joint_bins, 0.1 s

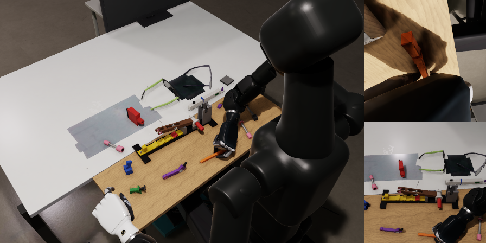R joints -77 -30 115 7 -92 -4 -54, 301 -14 4, 9 43 -90, -95 32 6, 15, tips -30 89 169, -32 130 175, -33 99 117, -52 101 114, -69 103 109. L joints 24 26 42 -36 15 0 -22, 277 396 164, 78 -39 -49, 63 45 64, 20, tips -7 90 172, -7 133 184, 6 98 122, 25 101 123, 44 103 122. Camera -267 552 1054, 55 -39 -74, -58 -81 0

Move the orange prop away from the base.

128 128 128 128 128 128 128 59 128 128 128 128 128 128 128 128 128 128 128 128 128 128 128 128 128 128 128 128 128 128 65 128 128 128 128 128 128 128 128 128 128 128 128 128 128 128
